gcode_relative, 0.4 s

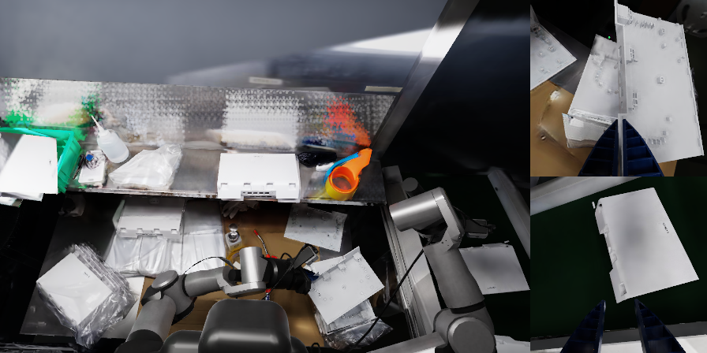R 359 -578 380, 2 -65 -76, -99 9 -11, 31. L 292 -226 161, 12 -74 -66, -81 -46 36, 4. Camera 42 -45 1269, 49 0 -87, 4 -100 2

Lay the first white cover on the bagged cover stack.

T1 G91 G1 X0.0 Y0.0 Z0.0 A0.0 B0.0 C0.0 S29.9
T2 G91 G1 X0.1 Y0.7 Z-0.8 A0.0 B0.0 C0.0 S0.0
